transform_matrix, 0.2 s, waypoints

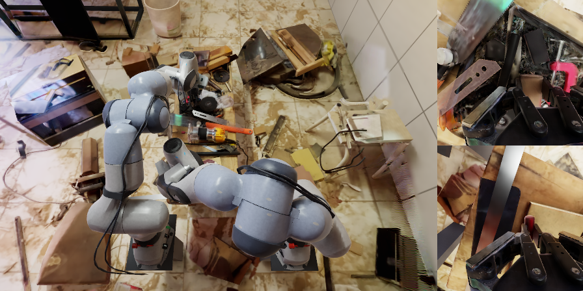R 235 165 44, 0 -3 -100, 90 44 -1, 13. L 704 156 35, 0 1 -100, 84 55 0, 36. Camera -164 11 1118, 48 0 -88, 0 -100 0
right matrix: -0.436 0.900 0.000 0.235 0.900 0.436 -0.026 0.165 -0.023 -0.012 -1.000 0.044; gripper: 0.013
left matrix: -0.545 0.838 0.000 0.704 0.838 0.545 0.007 0.156 0.005 0.004 -1.000 0.035; gripper: 0.036

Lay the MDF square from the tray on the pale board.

right matrix: -0.443 0.897 0.001 0.246 0.897 0.443 0.001 0.175 0.001 0.001 -1.000 0.036; gripper: 0.000
left matrix: -0.539 0.842 -0.001 0.704 0.842 0.539 0.000 0.156 0.001 0.000 -1.000 0.035; gripper: 0.000
